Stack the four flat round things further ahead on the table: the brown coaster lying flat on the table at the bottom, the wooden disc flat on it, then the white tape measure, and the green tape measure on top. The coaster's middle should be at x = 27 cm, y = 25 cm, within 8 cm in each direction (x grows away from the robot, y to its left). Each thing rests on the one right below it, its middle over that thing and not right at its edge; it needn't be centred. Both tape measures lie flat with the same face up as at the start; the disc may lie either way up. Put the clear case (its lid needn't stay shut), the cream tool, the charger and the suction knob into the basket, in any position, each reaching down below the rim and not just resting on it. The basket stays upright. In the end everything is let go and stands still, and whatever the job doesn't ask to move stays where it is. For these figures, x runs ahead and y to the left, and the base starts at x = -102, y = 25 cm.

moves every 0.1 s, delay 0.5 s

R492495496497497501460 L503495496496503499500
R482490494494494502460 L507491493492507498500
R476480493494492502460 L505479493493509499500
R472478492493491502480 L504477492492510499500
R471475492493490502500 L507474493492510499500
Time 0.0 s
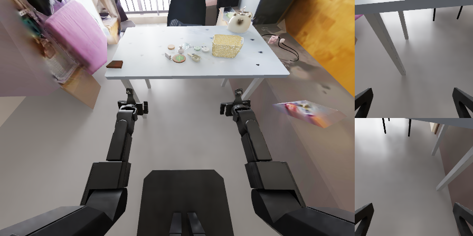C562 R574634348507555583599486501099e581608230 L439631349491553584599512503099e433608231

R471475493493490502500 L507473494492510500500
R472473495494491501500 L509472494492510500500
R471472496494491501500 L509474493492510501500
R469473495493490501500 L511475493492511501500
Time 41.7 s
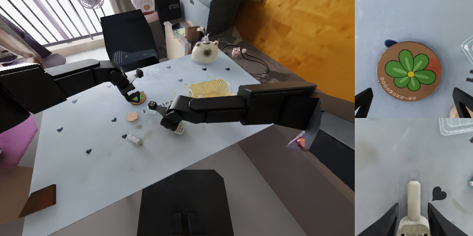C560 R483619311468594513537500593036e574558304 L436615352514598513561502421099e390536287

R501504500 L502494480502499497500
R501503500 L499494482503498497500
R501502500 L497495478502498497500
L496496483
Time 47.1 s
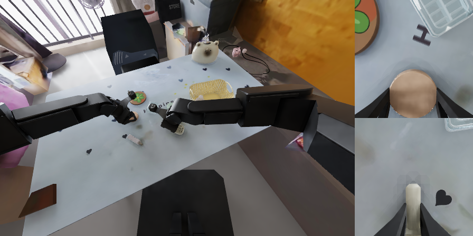C560 R483622311468594513537500593015e574560304 L437623324525594525570500429053e375541266

R503487503500499500490 L500491503
R506473504500497500490 L501482506
R511463509501492501490 L501479514
R516459514502489502490 L503478521
R517469514502493501490 L501483521
R517471512501492501490 L501487525
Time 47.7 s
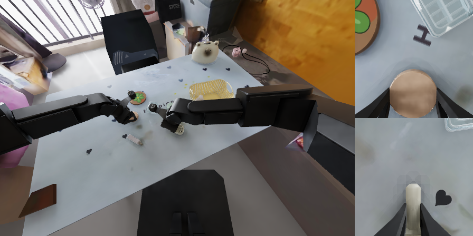C560 R483622311469594512537500593015e574559304 L437623325524594525570500429053e376541266

R517470508500488501490 L500489528
R516473514502493501490e518482499 L499489527
R517474516502493500490e518483498 L499490529
R518476511500489501490 L499492531
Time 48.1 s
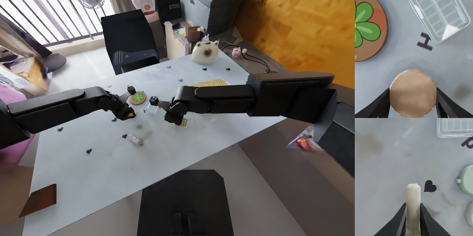C560 R487611314468594509526500596015e579550306 L438618328524594523569500428053e376539267

R525477521502489500490 L500493538
R530480528503488500490 L498495539501498499490
R531490526501487500490 L496500536501497499490e514509515
R533496526501486500490 L496504534501497499490e515510514
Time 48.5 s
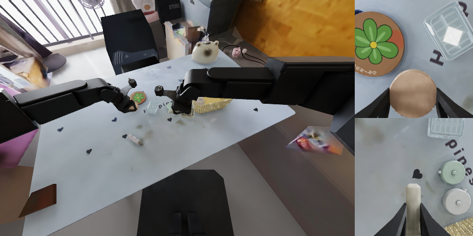C560 R493602316466594503511501599015e587541307 L438616335524594523569500428053e379539272

R534499527501486499490 L497511525501497499490
R535501528501487498490 L495520516
R535501527501487498490 L495513507
R535501526501486498490 L495508501
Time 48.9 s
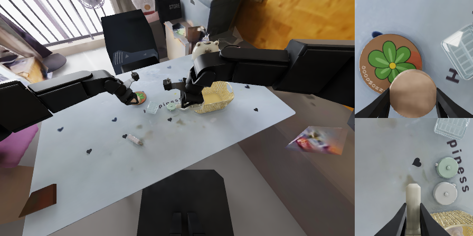C560 R502595321466594495487500599015e592534306 L439615347525594523568500427053e384540278

R531502525501487499490 L496502500
R526502526501487501490e495518500 L497502500
R515513519500489502490 L497502500
R505524512498493504490 L498501499
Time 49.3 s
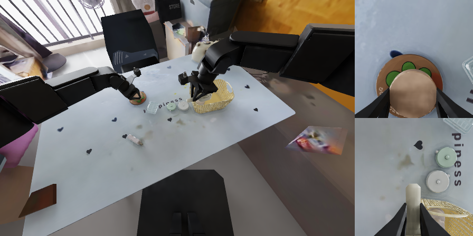C560 R514594328467593486461500592015e594529306 L439619356525594525570500428053e389543283

R500529505498493504490
R503522504500492501490
R494513498500493502490e491485507
R499517495500494498490e490483508
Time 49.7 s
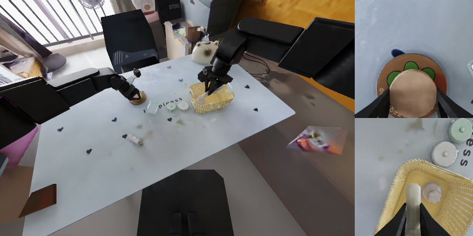C560 R530596337476595482441500580015e594530306 L439620356525594524570500429053e389544283

R502514503502495498490
R505517502501496497490
R501514500
R498511500
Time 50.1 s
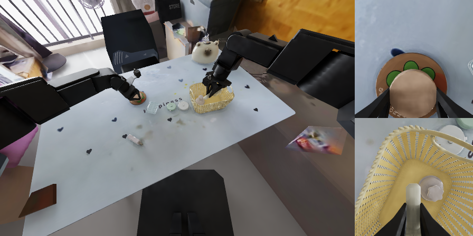C560 R533608341472593477436499577015e591536306 L439620356525594524570500429053e389544283

R498510499e491494505
R497511497e491494505
R502509500500497497490
R499505504
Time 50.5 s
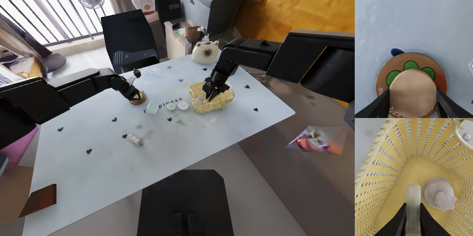C560 R534613341475594477432500573015e589532308 L438620356525594524570500429053e389544283

R498506502
R497506500
R497505499
R497503499
